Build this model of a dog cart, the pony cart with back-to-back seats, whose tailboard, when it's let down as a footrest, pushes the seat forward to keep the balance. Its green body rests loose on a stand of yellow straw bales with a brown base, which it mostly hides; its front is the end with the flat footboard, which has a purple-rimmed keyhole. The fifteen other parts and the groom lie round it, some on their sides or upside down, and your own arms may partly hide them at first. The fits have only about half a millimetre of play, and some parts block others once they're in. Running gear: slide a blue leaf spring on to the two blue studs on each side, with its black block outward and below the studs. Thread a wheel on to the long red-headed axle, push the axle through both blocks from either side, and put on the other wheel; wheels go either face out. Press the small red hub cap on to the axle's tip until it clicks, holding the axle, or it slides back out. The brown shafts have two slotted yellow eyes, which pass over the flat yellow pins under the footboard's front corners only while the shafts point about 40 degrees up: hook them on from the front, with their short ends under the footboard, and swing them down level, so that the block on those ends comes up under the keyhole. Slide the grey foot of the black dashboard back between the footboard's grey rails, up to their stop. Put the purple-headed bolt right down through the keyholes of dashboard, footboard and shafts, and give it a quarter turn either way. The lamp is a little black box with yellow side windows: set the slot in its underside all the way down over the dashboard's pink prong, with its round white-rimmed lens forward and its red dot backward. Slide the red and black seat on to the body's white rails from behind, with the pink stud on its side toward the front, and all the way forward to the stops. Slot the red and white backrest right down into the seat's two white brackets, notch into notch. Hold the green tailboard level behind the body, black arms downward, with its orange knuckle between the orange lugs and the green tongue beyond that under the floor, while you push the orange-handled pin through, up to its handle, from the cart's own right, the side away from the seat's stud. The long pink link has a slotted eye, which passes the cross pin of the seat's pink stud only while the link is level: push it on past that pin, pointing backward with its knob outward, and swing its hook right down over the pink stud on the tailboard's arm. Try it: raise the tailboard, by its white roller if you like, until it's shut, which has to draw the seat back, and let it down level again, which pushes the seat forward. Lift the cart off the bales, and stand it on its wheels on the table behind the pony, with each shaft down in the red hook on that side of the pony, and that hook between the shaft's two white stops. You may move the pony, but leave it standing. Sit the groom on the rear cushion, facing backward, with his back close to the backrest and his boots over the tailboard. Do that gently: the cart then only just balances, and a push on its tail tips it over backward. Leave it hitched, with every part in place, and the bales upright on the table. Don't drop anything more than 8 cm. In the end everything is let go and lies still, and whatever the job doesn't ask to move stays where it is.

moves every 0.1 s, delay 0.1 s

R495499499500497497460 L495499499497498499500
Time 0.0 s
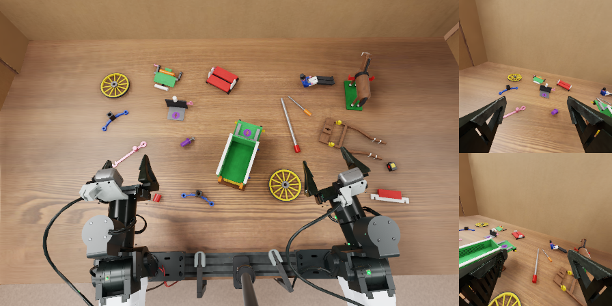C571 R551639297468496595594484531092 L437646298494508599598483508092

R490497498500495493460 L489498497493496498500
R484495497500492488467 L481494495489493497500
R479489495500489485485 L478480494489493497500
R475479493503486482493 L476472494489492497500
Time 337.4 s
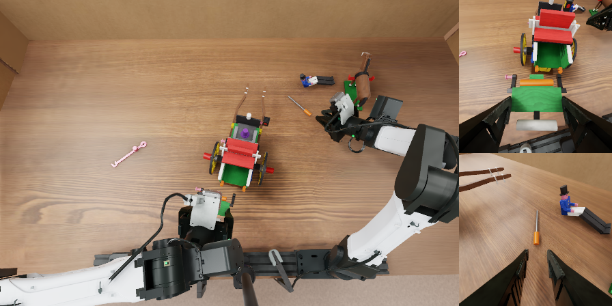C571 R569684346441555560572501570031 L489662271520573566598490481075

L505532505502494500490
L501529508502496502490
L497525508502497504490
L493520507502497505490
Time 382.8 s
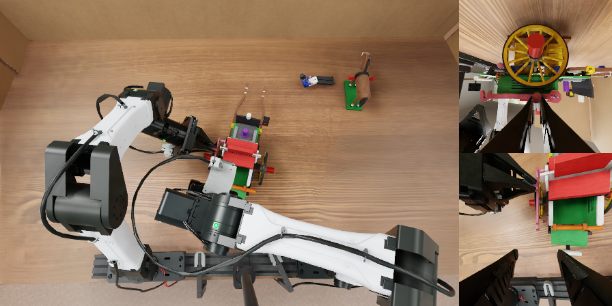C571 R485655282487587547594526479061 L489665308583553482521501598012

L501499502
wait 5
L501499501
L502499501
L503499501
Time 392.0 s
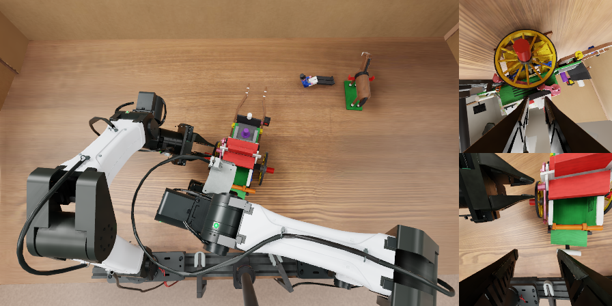C571 R485655282486587547594526479061 L487665307586551497522468592025

L499488506505500499500
L499488506504500499500
L499488506504499499500
L499490506504499499500
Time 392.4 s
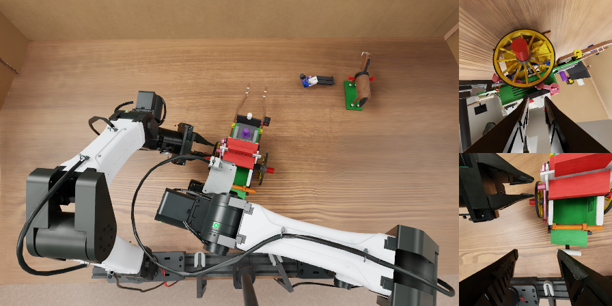C571 R485655282486587547594526479061 L487664308586551498522466591025

L499494504
L500497502
hold
hold
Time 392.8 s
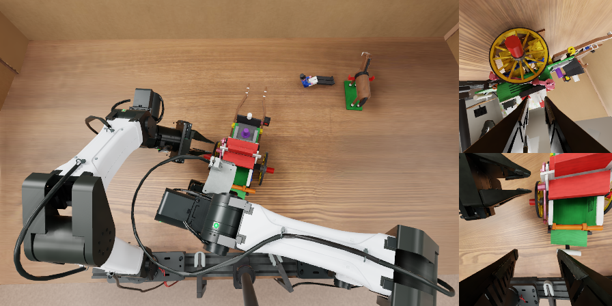C571 R485655282486587547594526479061 L487662309586551500522464591025

hold
R504504493500500496500
R509508487499500493500
R516511478499500488500
R520510475500501485500
R515506483501502489500
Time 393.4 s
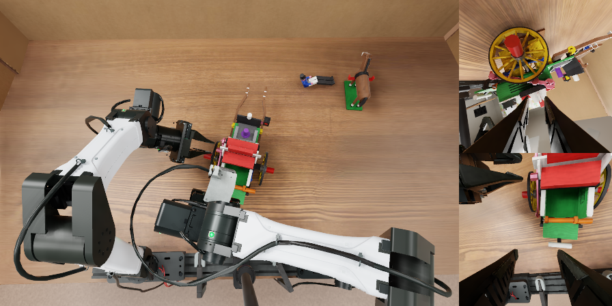C571 R488657277492589544597518481061 L487662309586550500522464591025

R512506491503504492500
R514507496504504493500
R516509495504504491500
R514508497503503492500
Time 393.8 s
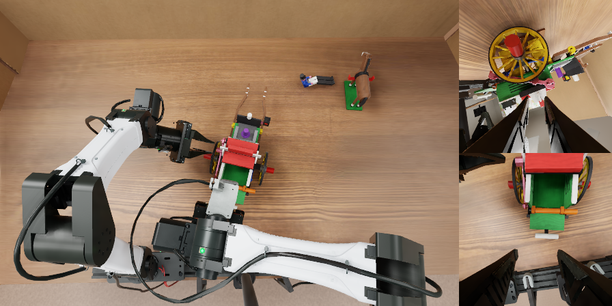C571 R492661270504590544598505481061 L487662309586550500522464591025

R512511502503503495500
R509511507503503497500
R511512508503503496500
R512514508502503496500
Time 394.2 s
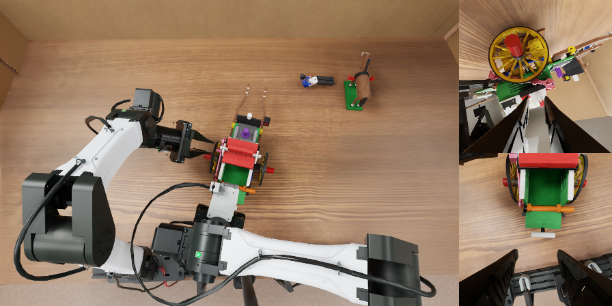C571 R493662270507589544598502480061 L487662309586550500522464591025

R513515508502502496500
R514515509502502496500
R514514511502502495500
R514511510502502495500
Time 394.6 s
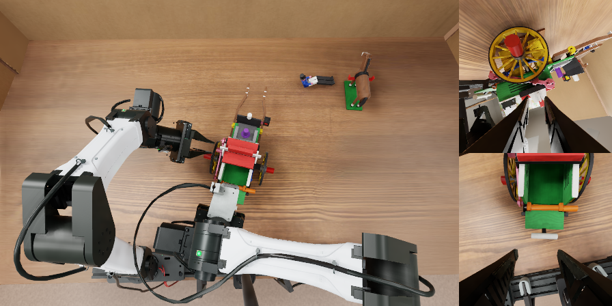C571 R493665270507589545598503480061 L487662309586550500521464591025

R513509508502502495500
R513508507502501495500
R513507506502501495500
R513507506502501495500
R513507506502501495500
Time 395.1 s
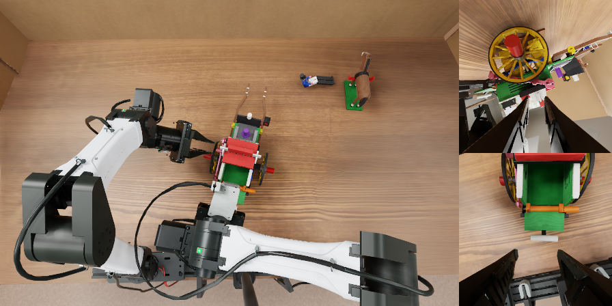C571 R494666271507589545598502479061 L487662309586550500521464591025

R510505506501501496500
R505503504
R503501502
R502501500
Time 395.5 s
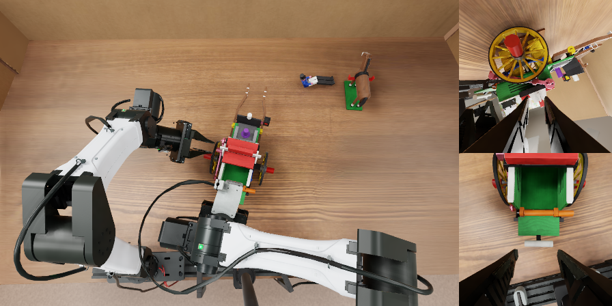C571 R496667273511588546598500478061 L487662309586550500521464591025

hold
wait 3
R501505502
R501509504
R502510504501500500500
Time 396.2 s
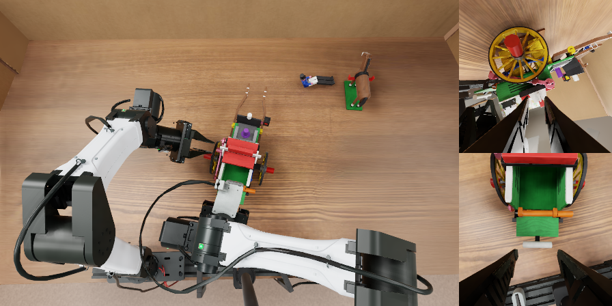C571 R497668273511588546598499478061 L487662309586550500521464591025

R501507503
R500505503
R499506504
R500507504
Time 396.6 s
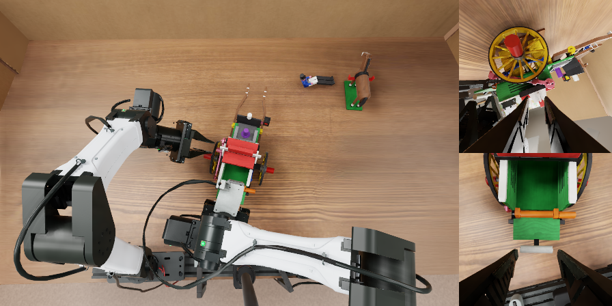C571 R497671274511588546598499478061 L487662309586550500521464591025

R501508504
R500506504
R500504503
R499502501
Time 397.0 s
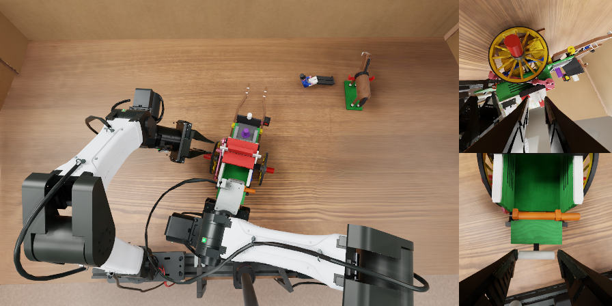C571 R498673275512588546597499478061 L487662309586550500521464591025

hold
hold
hold
hold
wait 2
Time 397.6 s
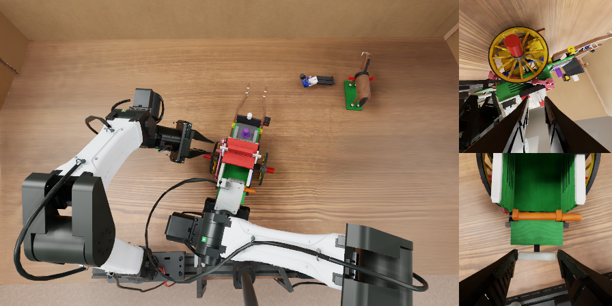C571 R498673275511588546598499478061 L487662309586550500521464591025

hold
R500499500500500500460
R500500500500500500460
R500500500500500500460
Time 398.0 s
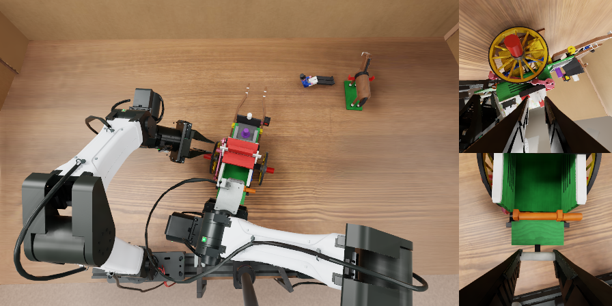C571 R497673275511588546598499478047 L487662309586550500521464591025

R500500500500500500460
R500500500500500500460
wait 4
R501497500
R501494500
R502489502
R501485503
R500479506
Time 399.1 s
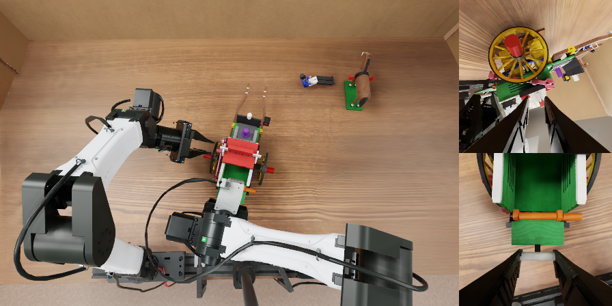C571 R498673275512588546598499478047 L487662309586550500521464591025

R500475508
R500473512
R499471514501501504490
R499470518502501504490
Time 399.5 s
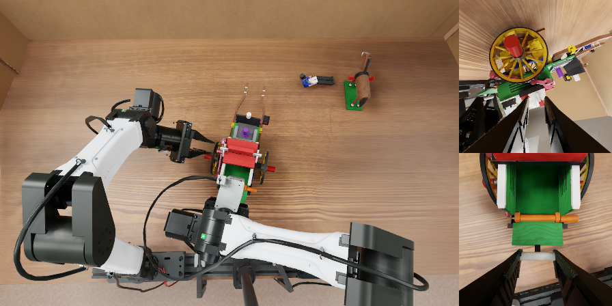C571 R499671276514588545598496479047 L487662309586550500521464591025

R499470520503501504490
R500472522503501504490
R501473523504501504490
R501475525504500504490
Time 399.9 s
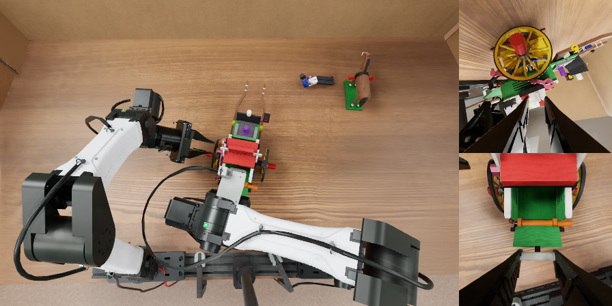C571 R499667280514589544598496478047 L487662309586550500521464591025

R501477524504500504490
R501480520504500503490
R501483518504500502490
R501485518504501502490
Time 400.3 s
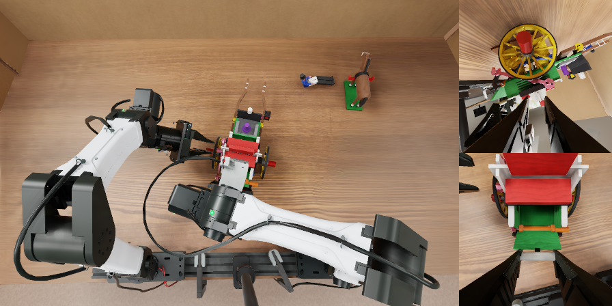C571 R500664284513589544598497479047 L487662309586550500521464591025

R502486519504501502490
R502487518503501502490
R502488518503501502490
R502490518503501502490
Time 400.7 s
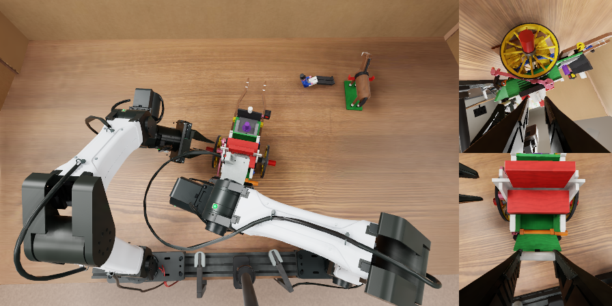C571 R501663287512589544598497479047 L487662309586550500521464591025

R501492515503501501490
R500494511
R499496507
R499497505
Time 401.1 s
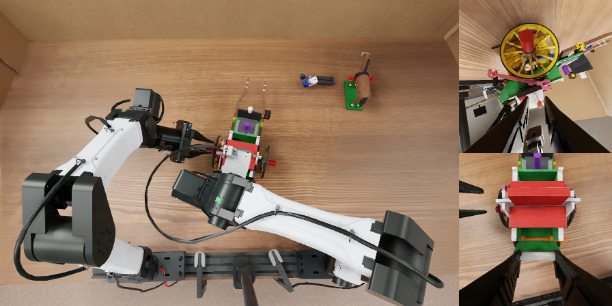C571 R501661290512588547598498479047 L487662309586550500521464591025

R499497504
R498497503
R498498501
R497498500
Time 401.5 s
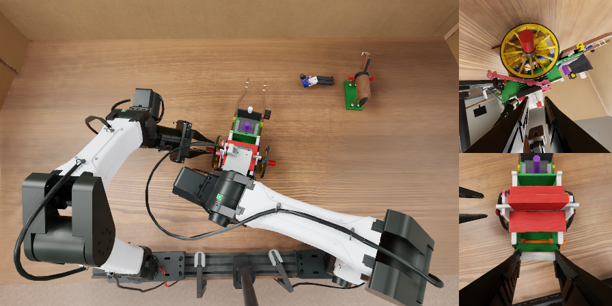C571 R502661291512587547598498478047 L487662309586550500521464591025

R497498499
R497498499
R498499499
R498499499
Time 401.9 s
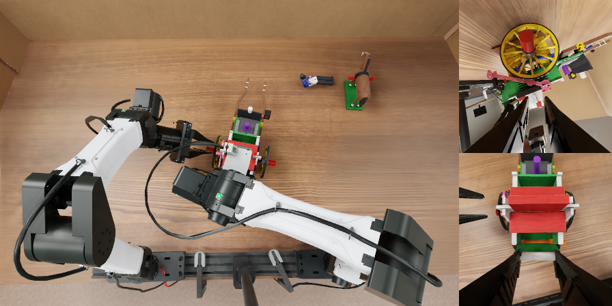C571 R502661291512588547598498478047 L487662309586550500521464591025

R498499499
R498499499
R498499499
R498499499
R499499500
R499499500
R499499499
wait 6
R500498501
R500498501
R500497502
R500497504
R501496506
R502496508
R503497510
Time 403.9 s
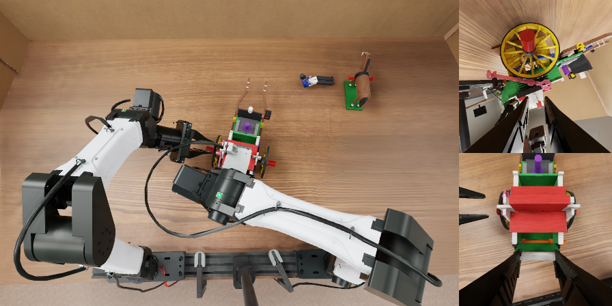C571 R501661292512588546598499478047 L487662309586550500521464591025

R503498511
R503498511
R503499510
R502500509
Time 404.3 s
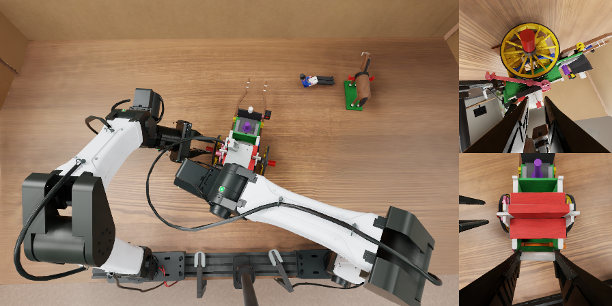C571 R502661294511588546598499478047 L487662309586550500521464591025

R502501509
R502501508
R502501508
R502501507
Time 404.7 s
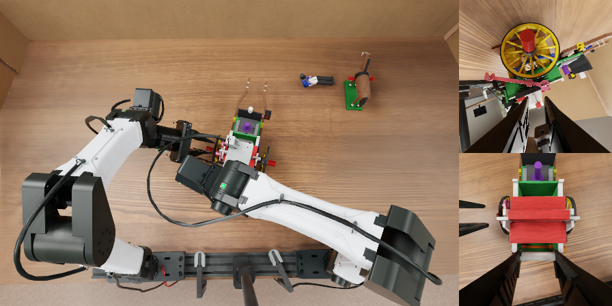C571 R502661295511588545598499478047 L487662309586550500521464591025

R502501506
R501501505
R501501505
R501501504
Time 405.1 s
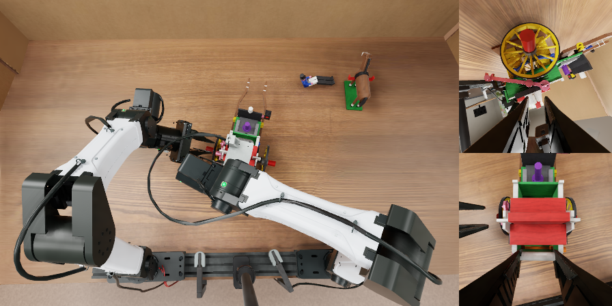C571 R502661295511589545598499478047 L487662309586550500521464591025

R501501504
R501501502
R501501502
R501501502
hold
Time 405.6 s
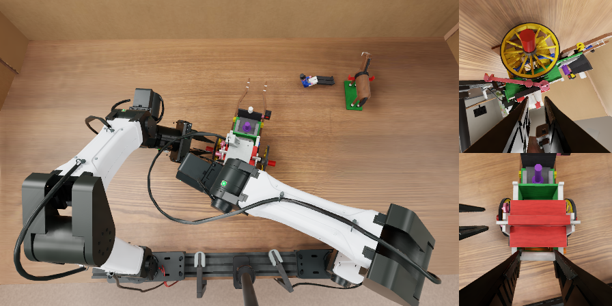C571 R502661296511588546598499478047 L487662309586550500521464591025

hold
hold
hold
hold
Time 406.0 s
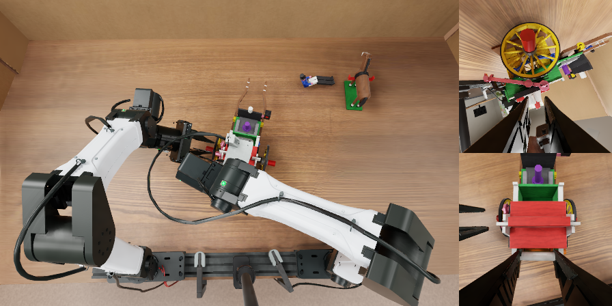C571 R502661296511588546598499478047 L487662309586550500521464591025

hold
R500499498
R498498497
R497498495
R497497494
R497497492
R497496490
R496497487
R495497483
R495499479
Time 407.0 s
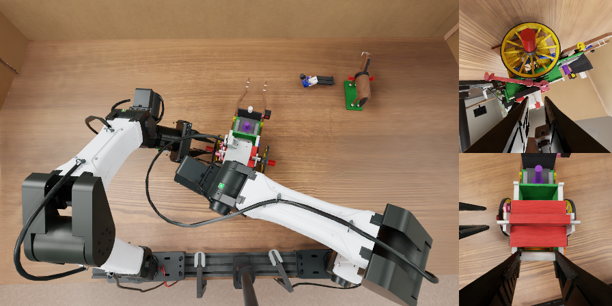C571 R502661295512587548598498479047 L487662309586550500521464591025

R494500477
R494502474
R495504472
R495507470498500502490
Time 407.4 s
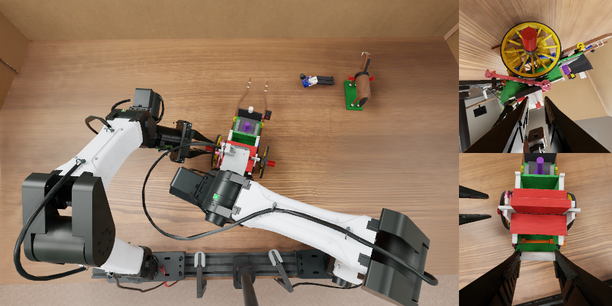C571 R500661292512587548598498478047 L487662309586550500521464591025

R496510469
R497513469
R497514471
R498516473
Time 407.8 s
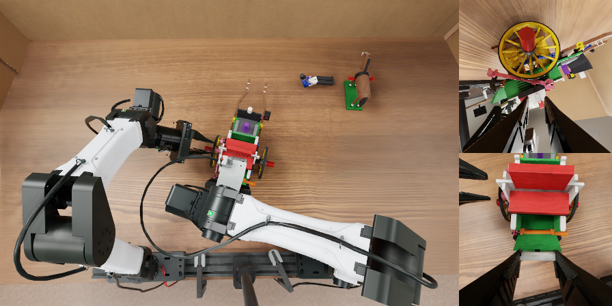C571 R499663286512587549598499479047 L487662309586550500521464591025

R498517475497500501490
R499513479497500501490
R500513480496500501490
R500513481496500500490
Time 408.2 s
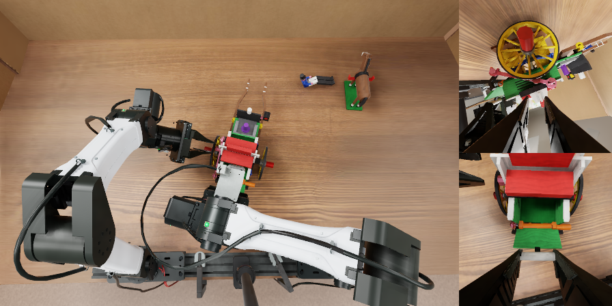C571 R498667282512586550598500478047 L487662309586550500521464591025

R500514481496500500490
R500515481496499500490
R501515482496499500490
R502513483496499500490
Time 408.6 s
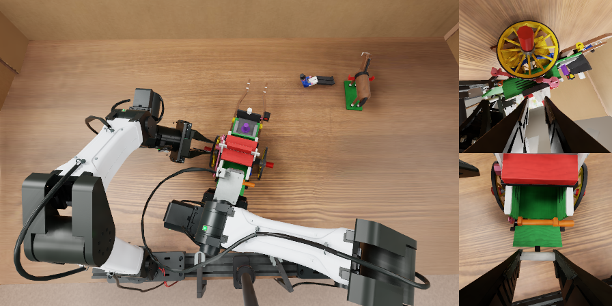C571 R497669281511586550597500478047 L487662309586550500521464591025

R502512484496499500490
R502512485496499500490
R502511485496499499490
R502509486496499499490
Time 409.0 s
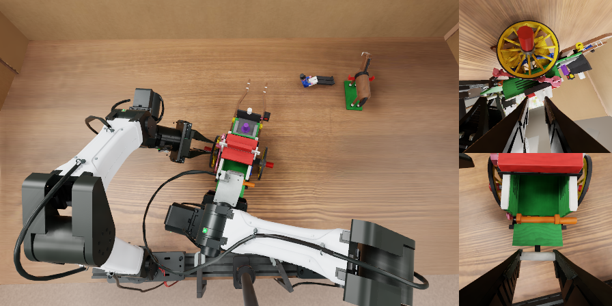C571 R497671280511586550598500478047 L487662309586550500521464591025

R502508486496499500490
R502507486496499500490
R503506486496499500490
R503506486496499500490
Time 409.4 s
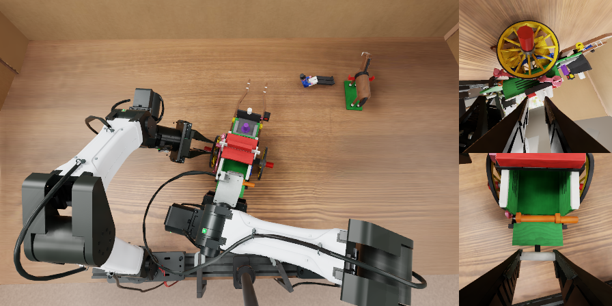C571 R497672280511586550597500478047 L487662309586550500521464591025

R503505487496499500490
R502504489496500500490
R501502492497500500490
R501501494497500500490
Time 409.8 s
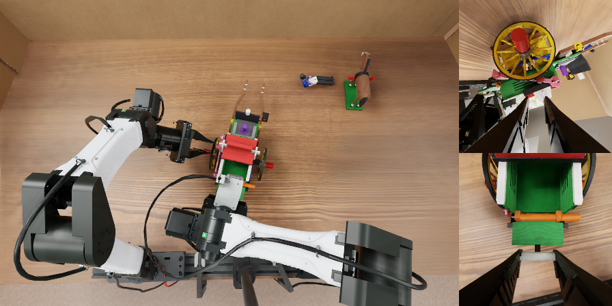C571 R497673278511586550598500479047 L487662309586550500521464591025

R502501496
R501500497
R501500498
hold
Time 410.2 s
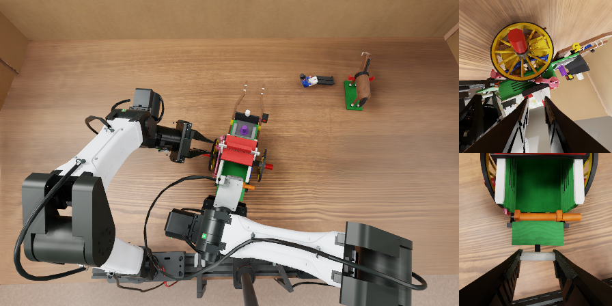C571 R497673277511587548598500479047 L487662309586550500521464591025

hold
hold
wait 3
R500500500
R500500500500500500530
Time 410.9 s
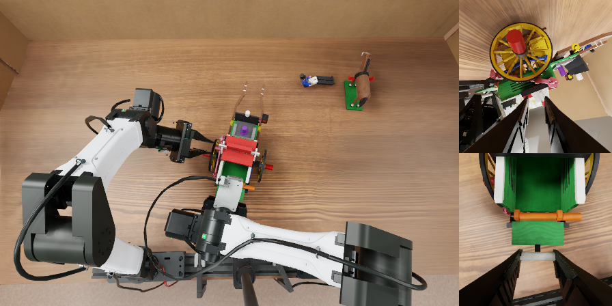C571 R497673277511587548598500479047 L487662309586550500521464591025

R500500500500500500530
R500499501501500500524
R500497506503501500500
R500497507504501500500
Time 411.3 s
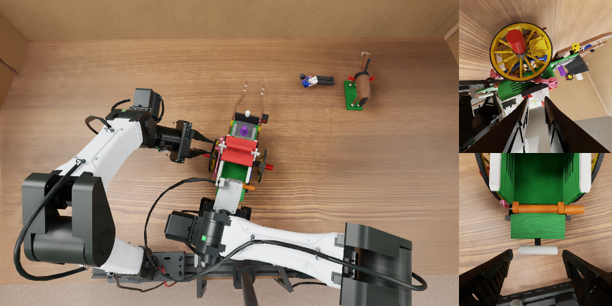C571 R497674275510589544598499479076 L487662309586550500521464591025

R500497507504501500500
R501497507504501500500
R500497506503500500500
R501496504
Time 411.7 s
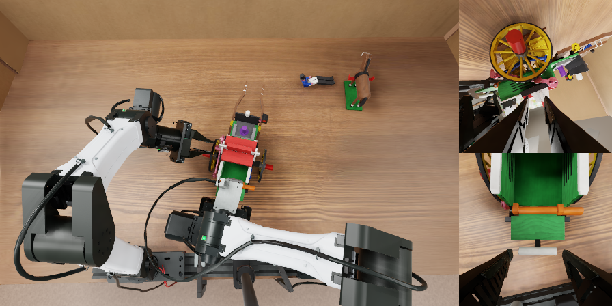C571 R497674276510588546598499479076 L487662309586550500521464591025

R501495501
R500492499501500499500
R500489497
R495483496
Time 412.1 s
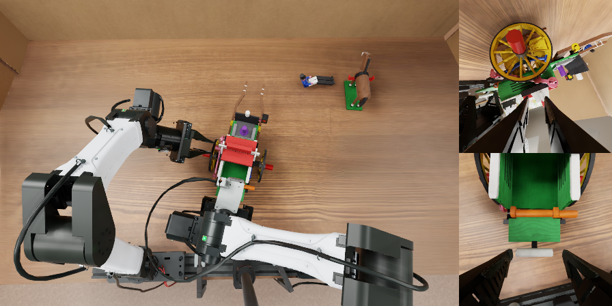C571 R498673276512588547598498479076 L487662309586550500521464591025

R489477494501500504500
R486479496501499506500
R486485498501500506500
R489490499501500504500
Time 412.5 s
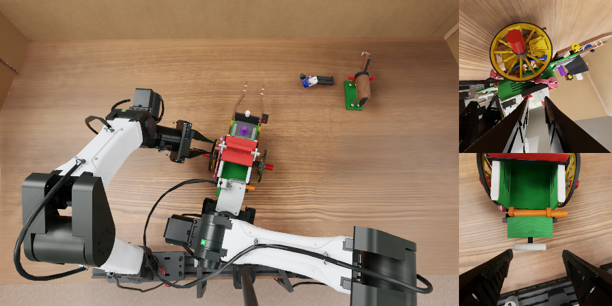C571 R499670274514587547598495479076 L487662309586550500521464591025

R489492499500500504500
R489493500500499504500
R489493500500499503500
R492495499
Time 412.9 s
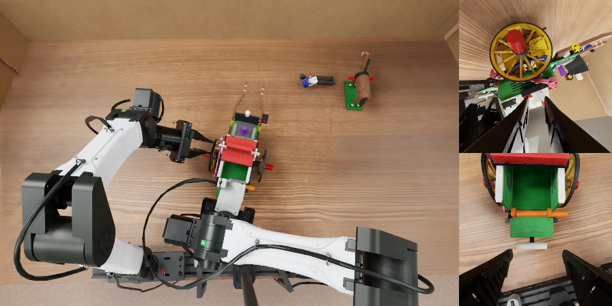C571 R498668274513587547598497478076 L487662309586550500521464591025

R495497499
hold
hold
hold
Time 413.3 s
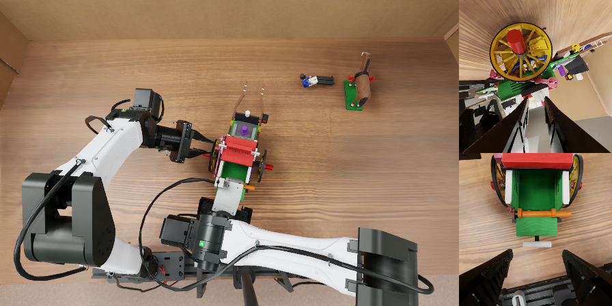C571 R497667274511587547598499479076 L487662309586550500521464591025

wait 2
L491492500
R500500500 L483484500
L472476502505502504500
L467472505512505507500
L473480505514506508500
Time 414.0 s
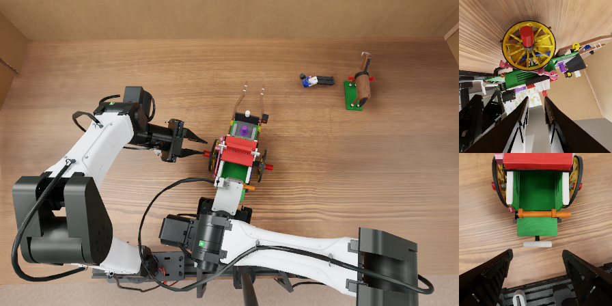C571 R496667274511587547598499479076 L482657307586551497521470593025

R499491495 L474486504518508512500
R498480491 L473489499518510516500
R496471494499494501500 L471490498519511520500
R496467499497490501500 L471492499520512522500
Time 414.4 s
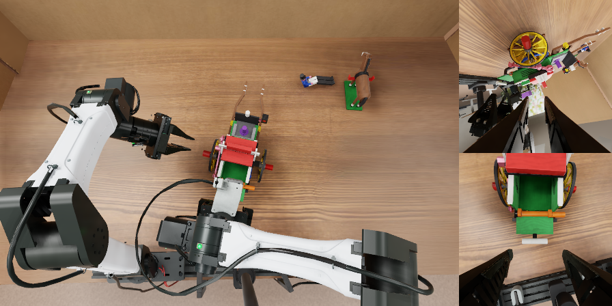C571 R497663273513587547598496480076 L474652307580560499530462587025

R500471508495483500512 L471496498519512523500
R500476514494479500512 L471498497517512523500
R504485520493476497506 L471498497517511523500
R503490522493474496500 L471497498517511523500
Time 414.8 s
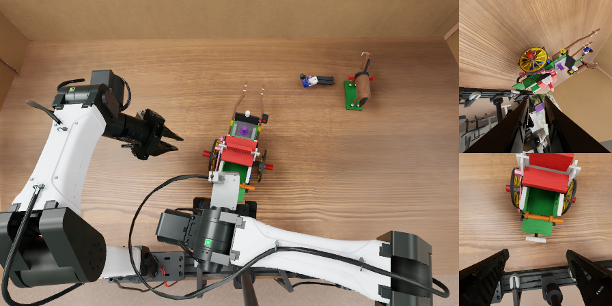C571 R497655275507590544600494496088 L467649307566575503548455575025

R503492521492472495500 L471496498517511523500
R504492521492471496500 L471496498517511524500
R503491521492471497500 L471496498516511524500
R502490521492471497500 L470497497516511524500
